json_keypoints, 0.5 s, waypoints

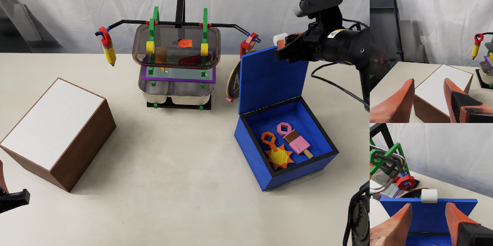R 481 -251 340, 71 27 -64, 35 -93 0, 47. L 192 330 322, 97 19 -17, 19 -98 -3, 39. Camera -20 -20 849, 50 0 -86, 1 -100 0
{"right": {"points": [395.4, -283.8, 417.7, 469.3, -219.9, 340.3, 493.2, -282.8, 340.4]}, "left": {"points": [76.1, 307.3, 342.5, 197.7, 301.3, 321.6, 186.6, 359.0, 323.1]}}

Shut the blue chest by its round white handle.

{"right": {"points": [424.0, -274.8, 390.5, 498.0, -212.1, 312.2, 521.2, -275.2, 312.5]}, "left": {"points": [76.1, 307.2, 342.4, 197.8, 301.1, 321.3, 186.4, 359.6, 322.8]}}
